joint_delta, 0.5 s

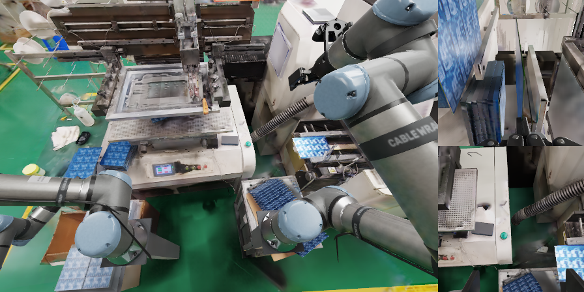R joints -71 -54 -111 -78 82 15, 374 -354 629, 46 2 -89, 3 -100 0, 88. L joints 6 -148 -105 -107 34 90, 320 667 126, 89 -46 0, 0 0 100, 2. Camera -92 -32 998, 55 -6 -83, -7 -100 2

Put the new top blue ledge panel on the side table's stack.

L494432645420488499499
